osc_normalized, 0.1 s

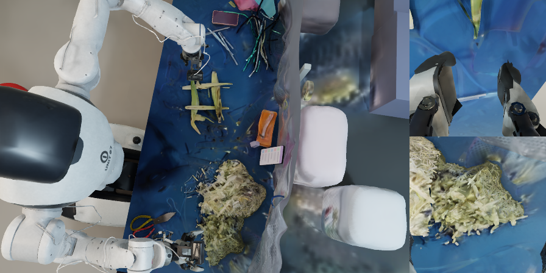R 455 -244 221, 82 12 -57, 14 -99 -1, 120. L 279 521 126, -2 3 -100, -99 -17 1, 36. Camera 428 -72 1315, -3 22 -98, 99 16 0

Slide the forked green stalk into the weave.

[0.000, 0.000, 0.000, 0.000, 0.000, 0.000, -1.00, 0.001, 0.010, 0.013, 0.000, 0.000, 0.000, 0.38]
